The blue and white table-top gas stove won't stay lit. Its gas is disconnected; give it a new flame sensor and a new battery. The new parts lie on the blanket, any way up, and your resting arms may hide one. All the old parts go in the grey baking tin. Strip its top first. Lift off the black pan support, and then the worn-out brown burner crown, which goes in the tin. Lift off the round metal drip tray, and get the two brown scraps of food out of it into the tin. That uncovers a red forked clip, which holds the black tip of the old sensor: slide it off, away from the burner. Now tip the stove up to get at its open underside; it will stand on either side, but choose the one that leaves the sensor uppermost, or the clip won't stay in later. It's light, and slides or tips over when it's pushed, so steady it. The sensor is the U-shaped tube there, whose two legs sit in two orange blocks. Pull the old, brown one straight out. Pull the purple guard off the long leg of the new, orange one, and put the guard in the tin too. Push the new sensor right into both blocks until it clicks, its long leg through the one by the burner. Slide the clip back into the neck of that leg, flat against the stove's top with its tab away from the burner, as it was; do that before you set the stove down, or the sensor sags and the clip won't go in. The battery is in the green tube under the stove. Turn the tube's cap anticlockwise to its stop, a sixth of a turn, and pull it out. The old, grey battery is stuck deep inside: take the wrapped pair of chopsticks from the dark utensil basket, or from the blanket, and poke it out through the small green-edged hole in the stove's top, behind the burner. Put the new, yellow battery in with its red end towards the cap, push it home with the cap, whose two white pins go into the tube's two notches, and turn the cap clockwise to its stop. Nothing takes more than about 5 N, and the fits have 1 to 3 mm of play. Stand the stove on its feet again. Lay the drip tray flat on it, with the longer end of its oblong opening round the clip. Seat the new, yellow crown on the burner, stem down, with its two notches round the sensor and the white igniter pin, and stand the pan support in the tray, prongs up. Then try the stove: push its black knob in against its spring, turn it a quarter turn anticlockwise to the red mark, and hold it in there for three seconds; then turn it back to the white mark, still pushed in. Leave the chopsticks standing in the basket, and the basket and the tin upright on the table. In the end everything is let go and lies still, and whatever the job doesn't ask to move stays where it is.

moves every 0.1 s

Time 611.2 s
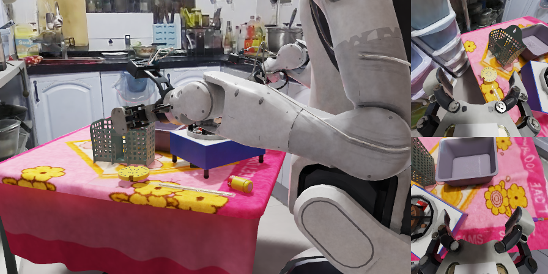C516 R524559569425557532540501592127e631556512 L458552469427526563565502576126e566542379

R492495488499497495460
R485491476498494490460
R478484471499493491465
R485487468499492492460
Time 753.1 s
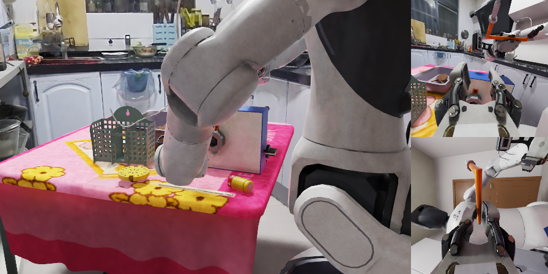C516 R529518499472480406502598479010e612492578 L505541494524454585593485466043e504518381

R522502519508497507491 L501533506489502508509
R517501518507499506491 L500528504491501506506
R515503521506501504491 L500526504492501506510
R518506526506503503491 L501531504491502508509
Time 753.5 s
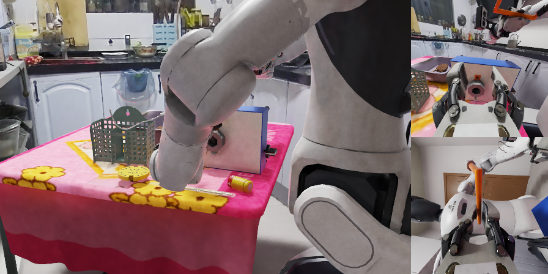C516 R537520508474488404494599489010e620489579 L507553496530468590593490465055e504518383

R517507526505504503491 L500529504492501507506
R516508526505504502491 L499527504492500507510e503505503
R516510529505505501491 L500528504491501507509
R515511531505507501491 L499528504491501506506
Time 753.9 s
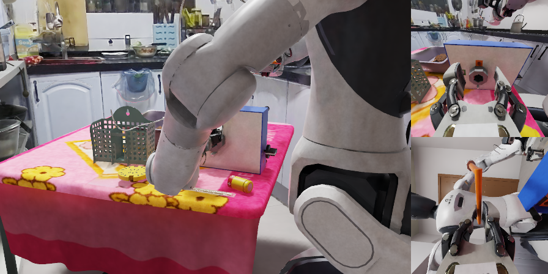C516 R544523519469494405491600497010e631489578 L507565498534483592593495465066e504520385

R509507519503505501491 L500518503495501504500
R509508519502504501491 L500518503495501505509
R513512526504504500491 L500526504492501507509
R514515530505506500491 L500529504491501507506
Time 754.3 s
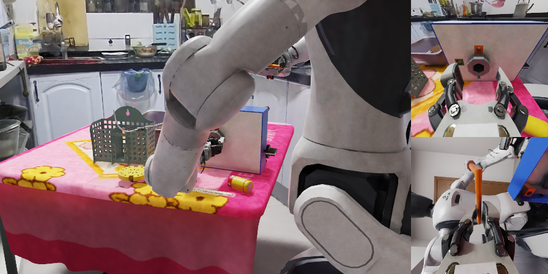C516 R549527528463499407490599503010e638489577 L508575499537495593593500463075e504520387

R510518528505506500491 L499516502495500504500
R508523527505505499491 L498504500
R507520521504504498491
R503524517504503497491
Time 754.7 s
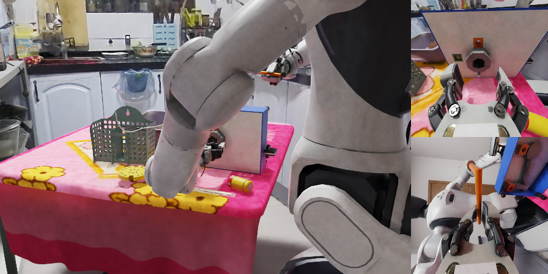C516 R551535537457505410492599510010e641490576 L508577500537498593593500463076e504521388

R500531516504502497491
R499528513504501497491
R497529509503500496491
R493533508504499496491
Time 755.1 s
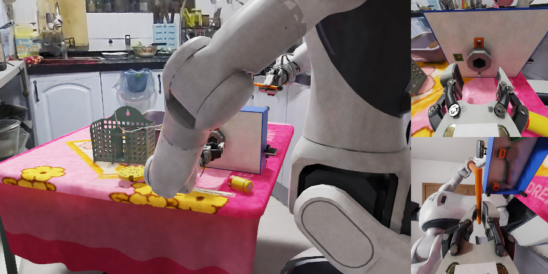C516 R550546542456512411495599515010e635492577 L507577499536499593593501464076e504520388

R493536507504499495491
R491536506503500495491
R490537504503500495491
R491535503503499495491
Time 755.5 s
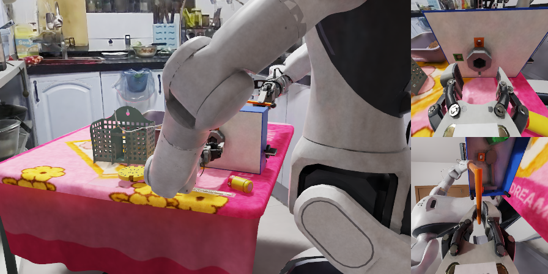C516 R546561544458519411501598520010e625495578 L507577499536499593593501464076e504520388

R490528495503499496491
R490522488502499497491
R493514488501499498491
R496508488
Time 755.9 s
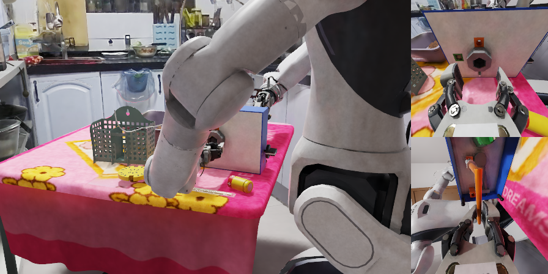C516 R542568541460523411505597523010e618498578 L507577499536499593593501464076e504520388

R496503488
R497501487e504504499
R497500490e505505499
R497499493
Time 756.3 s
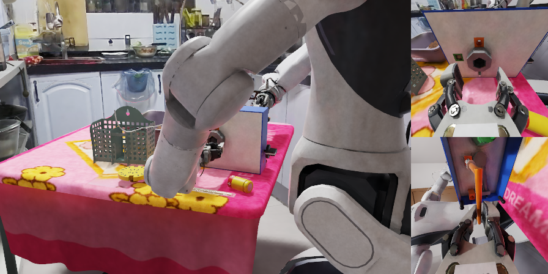C516 R540569536460523411505597523010e618499577 L507577499536499593593501464076e504520388

R498499494
R498500494
R498500493
R498500493
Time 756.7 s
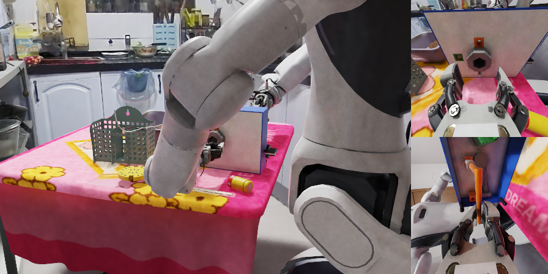C516 R539569534460523411505597523010e618499577 L507577499536499593593501464076e504520388

R499500496
hold
hold
hold
L503500507
